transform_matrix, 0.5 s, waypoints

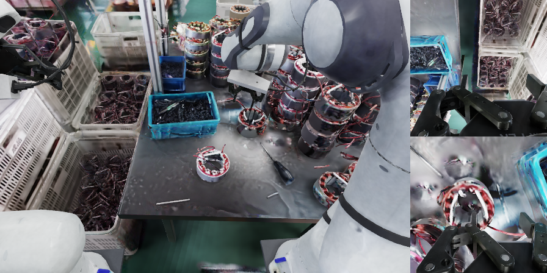R 554 -212 146, 2 3 -100, 45 89 4, 68. L 349 356 383, 45 -3 -89, -1 100 -4, 88. Camera -105 -1 719, 65 -6 -76, -6 -100 3
right matrix: -0.894 0.448 0.021 0.554 0.449 0.893 0.033 -0.212 -0.004 0.040 -0.999 0.146; gripper: 0.068
left matrix: -0.893 -0.006 0.450 0.349 -0.021 0.999 -0.029 0.356 -0.450 -0.036 -0.893 0.383; gripper: 0.088

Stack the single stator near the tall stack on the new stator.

right matrix: -0.870 0.493 0.001 0.573 0.493 0.870 -0.008 -0.217 -0.004 -0.006 -1.000 0.123
